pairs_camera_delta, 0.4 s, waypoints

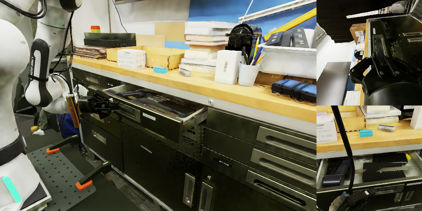R -178 -1 779, 98 3 -18, 6 89 45, 23. Camera 535, 1 -93 -38

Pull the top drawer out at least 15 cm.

position x=-2 y=-1 z=-4 rotation rx=-0.1 ry=-0.2 rz=+0.0 grip=-23
